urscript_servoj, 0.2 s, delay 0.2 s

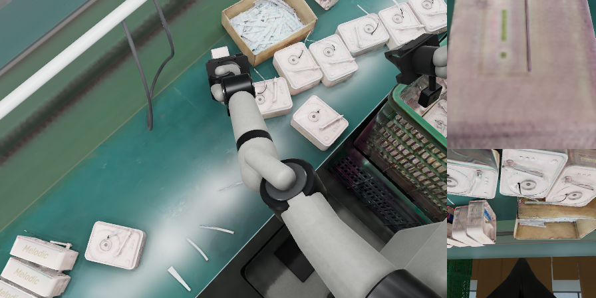R joints -91 98 -117 -126 -87 -4 -25, 310 -330 207, 66 -12 -74, 17 99 0, 0. L joints -56 -14 -71 -27 -111 -21 -3, 609 -94 87, 57 -35 -74, 52 85 0, 42. Camera 248 252 992, 21 -20 -96, -71 -71 -1
servoj([-1.5966, 1.7177, -2.0377, -2.1915, -1.5236, -0.0742, -0.4339]) # right
rq_move(255) # right
servoj([-0.9813, -0.2424, -1.2365, -0.4685, -1.9410, -0.3656, -0.0452]) # left
rq_move(135) # left

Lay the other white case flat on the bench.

servoj([-1.0387, -0.1782, -1.3038, -0.5767, -1.8158, -0.3843, -0.0838]) # left
rq_move(255) # left
